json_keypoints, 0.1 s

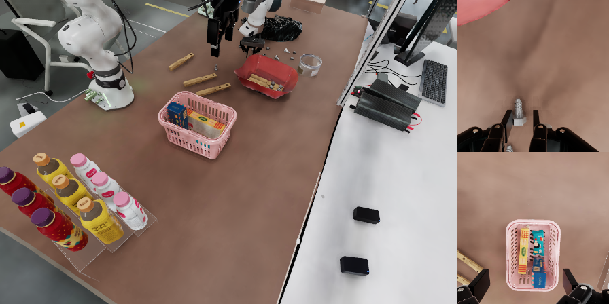R 557 -542 461, -1 0 -100, 6 -100 0, 91. L 415 133 28, -8 14 -99, -93 -36 3, 30. Camera 847 -1137 852, -22 55 -80, 89 45 6
{"right": {"points": [558.7, -541.4, 580.9, 553.5, -486.3, 460.9, 560.3, -596.7, 460.9]}, "left": {"points": [424.4, 116.5, 146.5, 391.4, 124.4, 28.8, 437.7, 142.1, 27.4]}}

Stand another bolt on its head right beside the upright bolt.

{"left": {"points": [431.3, 110.3, 132.6, 401.9, 117.5, 13.9, 448.3, 135.4, 13.9]}}
